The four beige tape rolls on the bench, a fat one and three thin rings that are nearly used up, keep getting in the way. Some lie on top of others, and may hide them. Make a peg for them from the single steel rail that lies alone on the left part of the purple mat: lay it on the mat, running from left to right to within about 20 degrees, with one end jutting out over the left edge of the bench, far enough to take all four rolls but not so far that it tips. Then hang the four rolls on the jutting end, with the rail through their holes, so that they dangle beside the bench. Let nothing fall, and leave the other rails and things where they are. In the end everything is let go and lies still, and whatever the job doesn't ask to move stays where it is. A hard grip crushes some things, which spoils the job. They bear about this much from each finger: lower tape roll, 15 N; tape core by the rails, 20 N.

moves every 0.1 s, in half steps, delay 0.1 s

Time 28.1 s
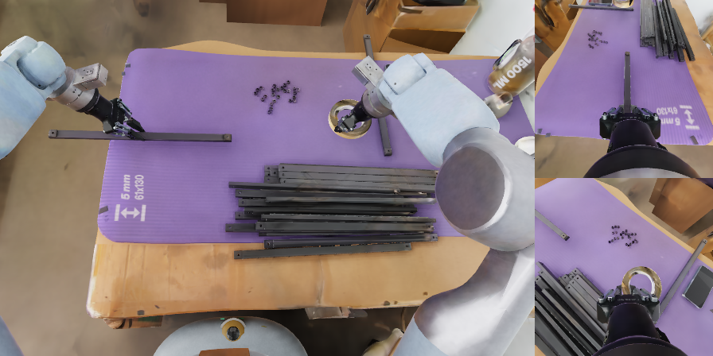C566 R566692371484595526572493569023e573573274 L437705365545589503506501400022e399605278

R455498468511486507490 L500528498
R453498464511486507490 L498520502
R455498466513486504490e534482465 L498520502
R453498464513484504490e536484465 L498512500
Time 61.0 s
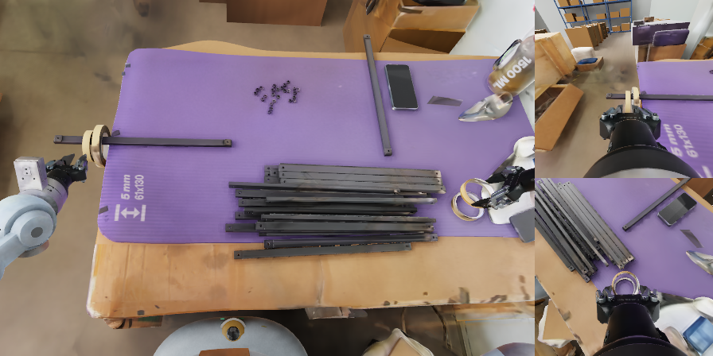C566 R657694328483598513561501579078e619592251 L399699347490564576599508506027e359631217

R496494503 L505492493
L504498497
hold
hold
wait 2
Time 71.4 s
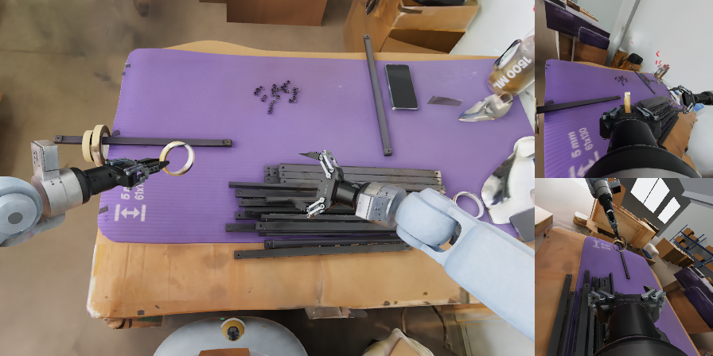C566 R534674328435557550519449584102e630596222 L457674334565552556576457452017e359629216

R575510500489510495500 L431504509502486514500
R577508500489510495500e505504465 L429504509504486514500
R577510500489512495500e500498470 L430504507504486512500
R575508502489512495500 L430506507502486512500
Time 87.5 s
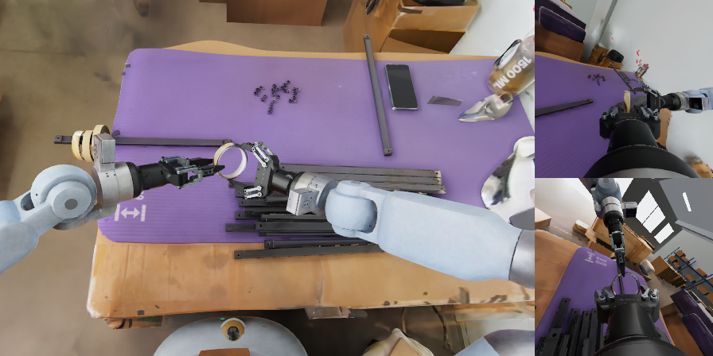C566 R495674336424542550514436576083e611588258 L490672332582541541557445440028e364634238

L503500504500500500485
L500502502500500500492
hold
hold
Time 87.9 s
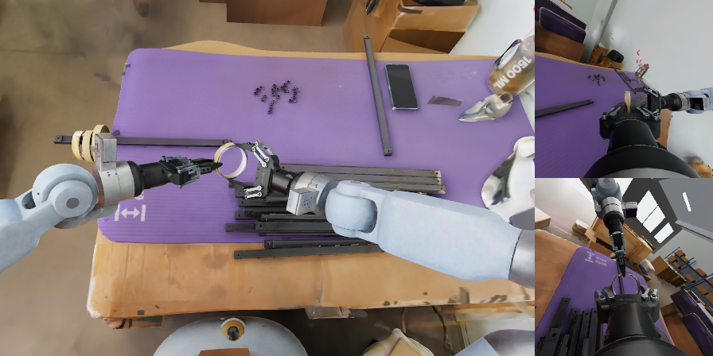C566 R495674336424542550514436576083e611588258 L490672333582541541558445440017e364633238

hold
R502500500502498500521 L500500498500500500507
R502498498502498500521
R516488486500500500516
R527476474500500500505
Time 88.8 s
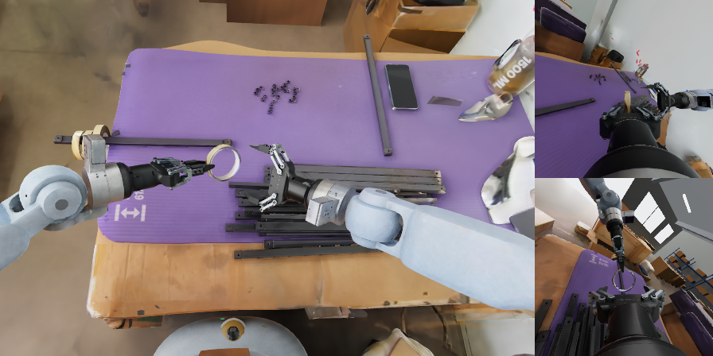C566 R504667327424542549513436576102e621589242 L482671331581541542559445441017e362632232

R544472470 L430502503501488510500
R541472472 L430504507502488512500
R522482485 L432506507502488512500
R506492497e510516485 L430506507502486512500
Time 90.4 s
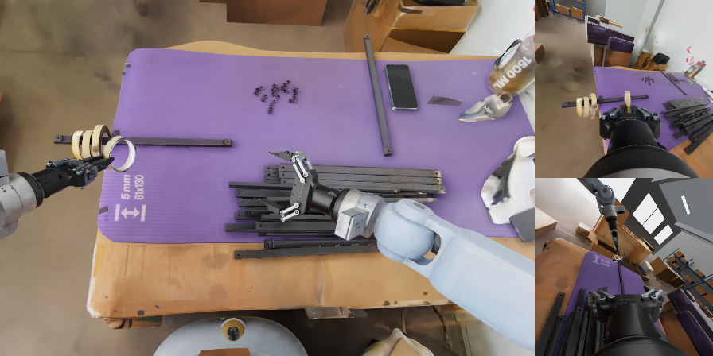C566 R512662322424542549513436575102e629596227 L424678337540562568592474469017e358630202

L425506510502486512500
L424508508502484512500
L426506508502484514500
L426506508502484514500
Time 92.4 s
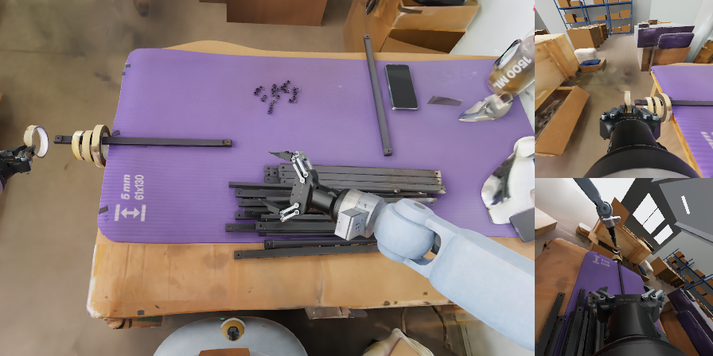C566 R512662322424542549513436575102e629596227 L372696351491564577600507505017e358630207

L495518511
L499518510
L497514508
L497514508
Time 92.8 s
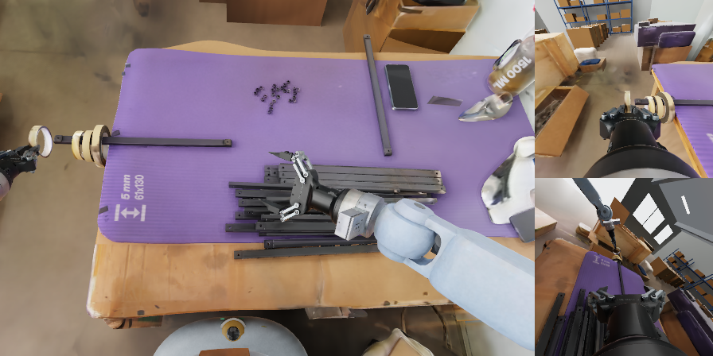C566 R512662322424542549513436575102e629596227 L372699353491564577600507505017e358631210

L497514508
L497514508
L495508505
L494504501
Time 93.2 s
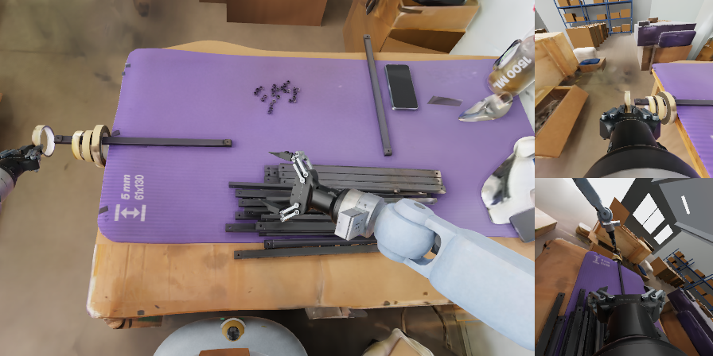C566 R512662322424542549513436575102e629596227 L372701355491564577600507505017e358632211

L496502501
L496502501
hold
hold
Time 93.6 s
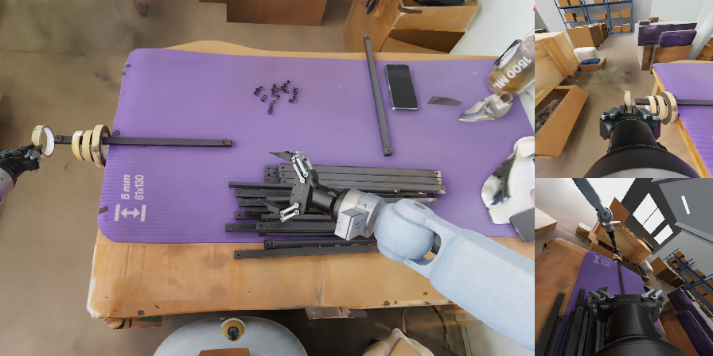C566 R512662322424542549513436575102e629596227 L372702355491564577600508505017e358632212

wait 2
L519502504
L537504505
L561506504
L567508503
L557512503
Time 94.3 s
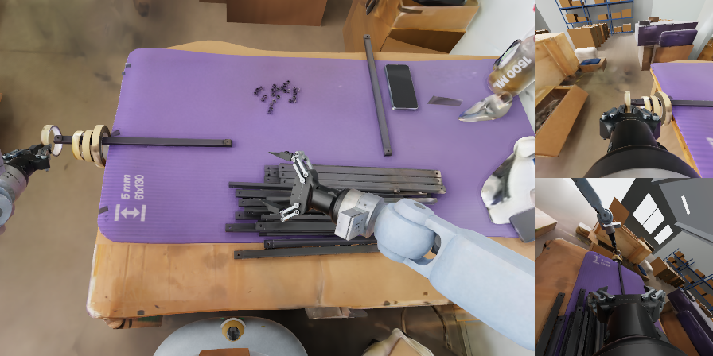C566 R512662322424542549513436575102e629596227 L380702356490563577599508507017e359633215

L544514500
L524520499
L514522498
L506518497498500500514
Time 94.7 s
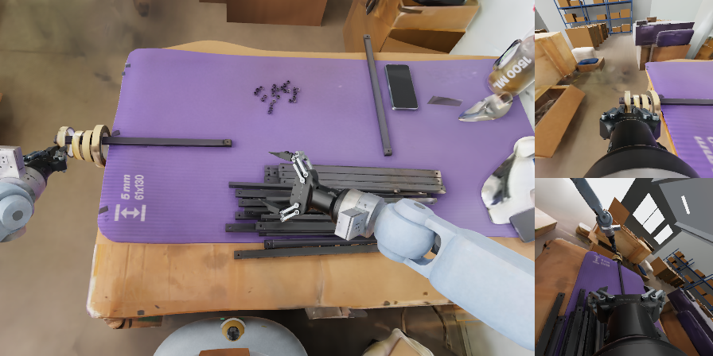C566 R512662322424542549513436575102e629596227 L385706356491564577600508506017e359634218

L502508500498500500510
L502502500500500500507
L499498496
L504486481
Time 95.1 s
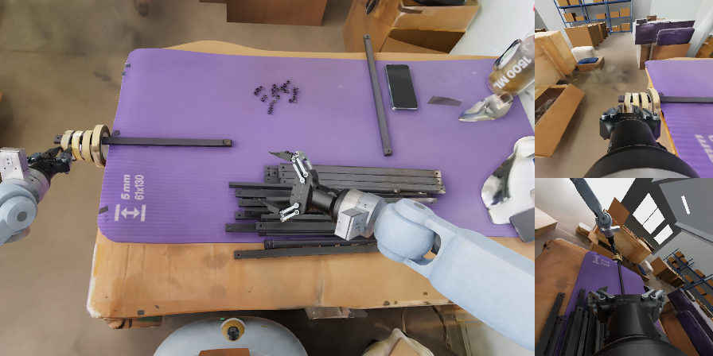C566 R512662322424542549513436575102e629596227 L385707356490564576600508506027e359634217

L506474467
L509462460
L511456458
L512454456
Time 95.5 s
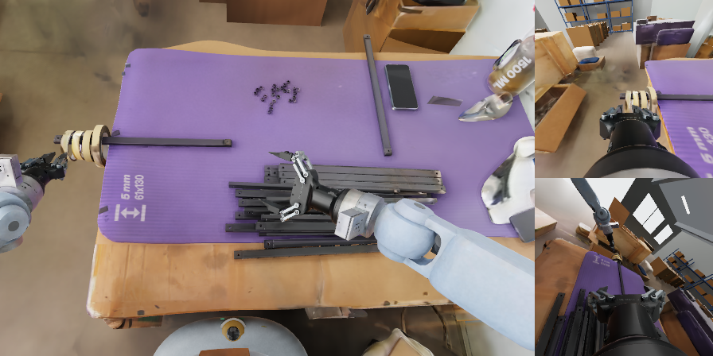C566 R512662322424542549513436575102e629596227 L386701348490564576599508506027e358631211

L512456454
L513460458
L511462462
L509476479
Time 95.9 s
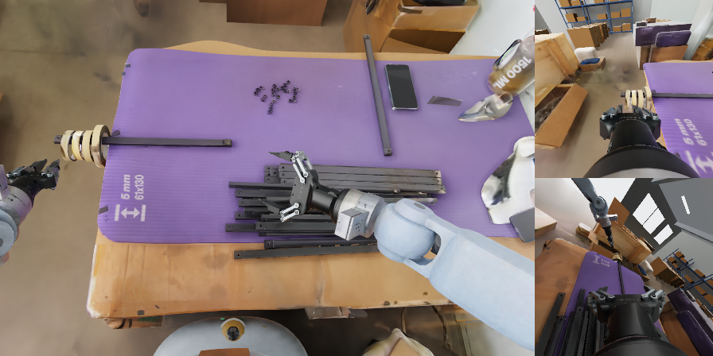C566 R512662322424542549513436575102e629596227 L387694340490564576599508506027e358629203

L505490495
L504498499
L504498499
L504498499
L504498499
L504498499
hold
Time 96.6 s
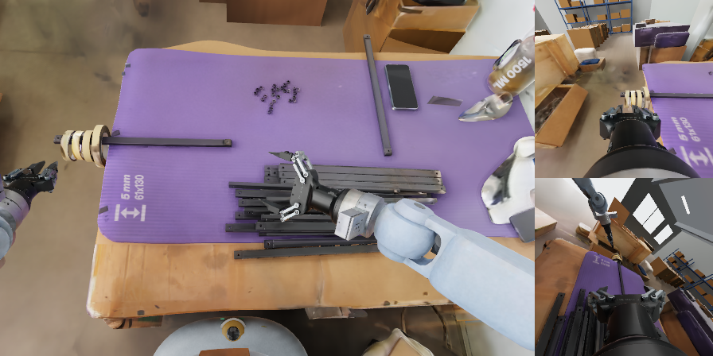C566 R512662322424542549513436575102e629596227 L387693339490564576600508506027e359628200

hold
hold
hold
hold
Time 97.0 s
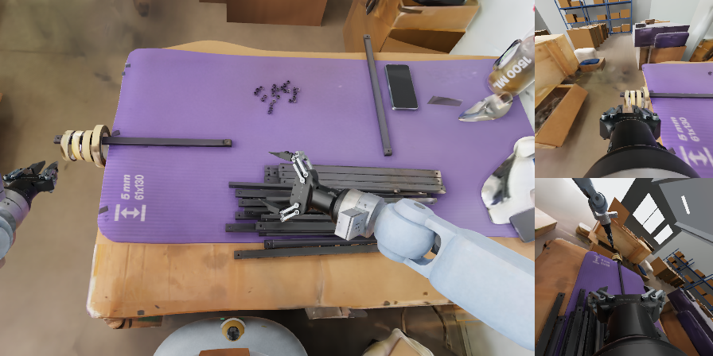C566 R512662322424542549513436575102e629596227 L388692339490564576600508506027e359628200

hold
hold
hold
hold
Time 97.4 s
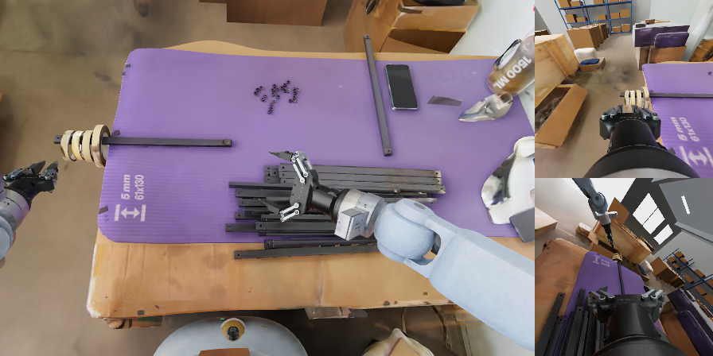C566 R512662322424542549513436575102e629596227 L388692339490564576600508506027e359628200

hold
hold
hold
hold
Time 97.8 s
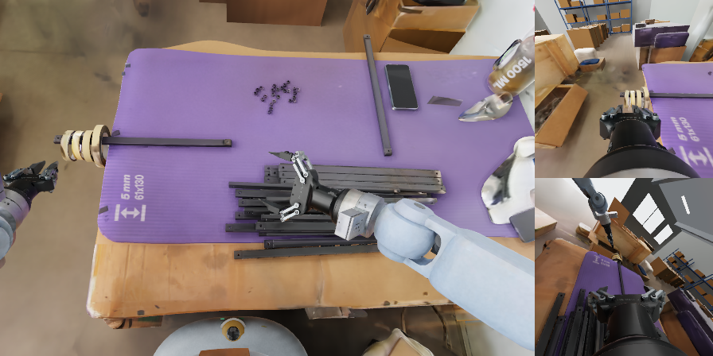C566 R512662322424542549513436575102e629596227 L388692339490564576600508506027e359628200

done
